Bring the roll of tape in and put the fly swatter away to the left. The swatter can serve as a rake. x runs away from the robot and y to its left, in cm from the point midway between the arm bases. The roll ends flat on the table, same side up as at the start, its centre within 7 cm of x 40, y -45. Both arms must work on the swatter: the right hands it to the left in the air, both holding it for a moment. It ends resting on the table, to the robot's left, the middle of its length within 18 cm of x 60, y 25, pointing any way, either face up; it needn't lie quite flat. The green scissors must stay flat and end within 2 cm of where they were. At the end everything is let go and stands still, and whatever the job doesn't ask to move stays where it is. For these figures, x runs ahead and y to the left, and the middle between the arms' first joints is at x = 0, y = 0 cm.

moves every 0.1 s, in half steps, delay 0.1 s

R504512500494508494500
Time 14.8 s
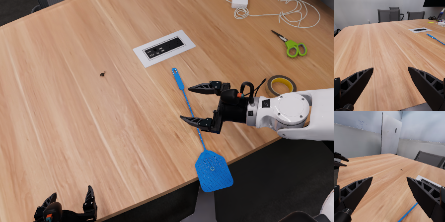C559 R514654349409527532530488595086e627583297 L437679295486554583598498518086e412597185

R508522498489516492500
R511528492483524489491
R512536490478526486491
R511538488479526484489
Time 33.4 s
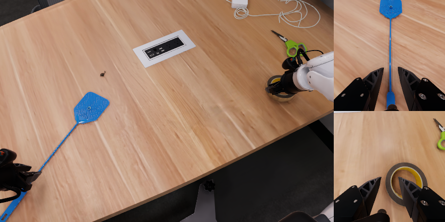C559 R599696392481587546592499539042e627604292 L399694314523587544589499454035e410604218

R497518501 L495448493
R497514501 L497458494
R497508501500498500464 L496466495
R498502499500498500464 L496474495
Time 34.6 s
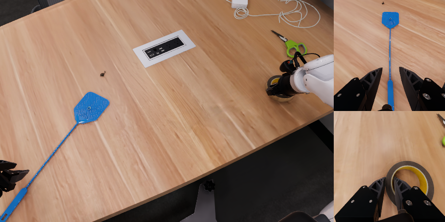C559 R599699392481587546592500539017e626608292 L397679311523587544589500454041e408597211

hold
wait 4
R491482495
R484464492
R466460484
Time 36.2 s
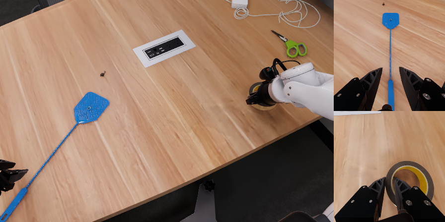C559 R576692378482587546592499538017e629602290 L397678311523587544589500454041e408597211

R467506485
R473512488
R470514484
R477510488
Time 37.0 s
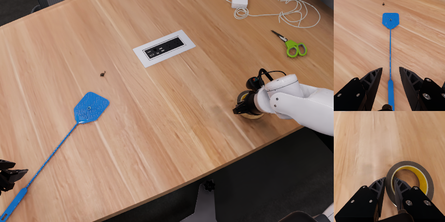C559 R567696372481587546592500539017e628609288 L397678311523587544589500454041e408597211

R495512502
R497512501
R499508502
R501502503
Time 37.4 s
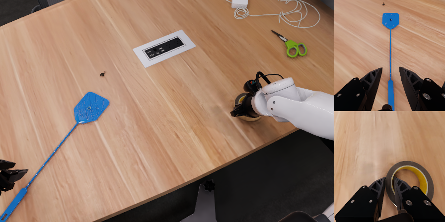C559 R565699371481587546592500539017e627612288 L397678311523587544589500454041e408597211

R502498505
R502498505
R502498505
R502498505
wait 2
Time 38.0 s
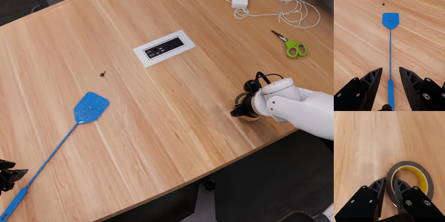C559 R565698372481587546592500539017e627612288 L397678311523587544589500454041e408597211

hold
hold
R500500500500500500517
R500500500500500500517
R500500500500500500514
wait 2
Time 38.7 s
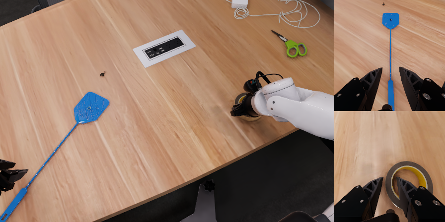C559 R565698372481587546592500539032e627611288 L397678311523587544589500454041e408597211

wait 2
R504476493
R505450487
R506422485501498498510
R505420482500498500510
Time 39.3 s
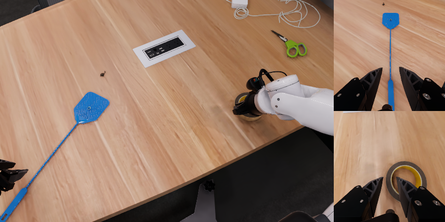C559 R566690369481587545593501537036e630605288 L397678311523587544589500454041e408597211

R504442488501496498506
R501448489501498498505e514522462
R502442488e514540453
R497460494
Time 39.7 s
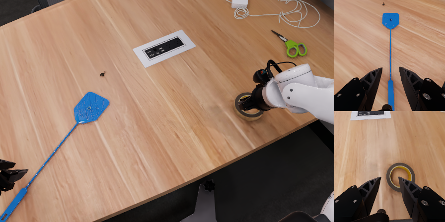C559 R568680367482587545592499539044e632598286 L397678311523587544589500454041e408597211

R496484498
hold
hold
hold
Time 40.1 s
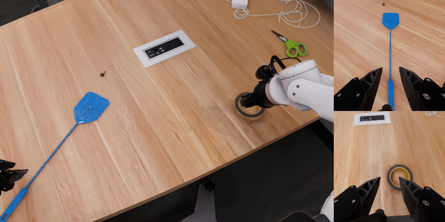C559 R568677367481587546592500538045e633601283 L397678311523587544589500454041e408597211

hold
hold
hold
hold
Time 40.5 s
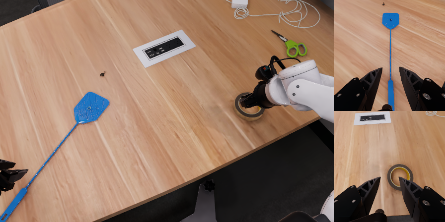C559 R568677367481587546592500538045e633601283 L397678311523587544589500454041e408597211

hold
hold
hold
hold
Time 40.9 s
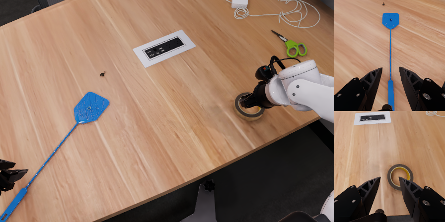C559 R568677367481587546592500538045e633601283 L397678311523587544589500454041e408597211

hold
hold
hold
hold
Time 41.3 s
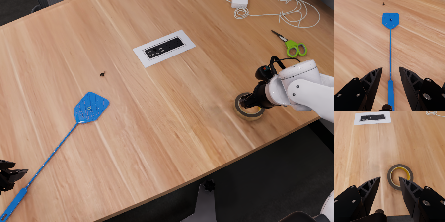C559 R568677367481587546592500538045e633601283 L397678311523587544589500454041e408597211

done
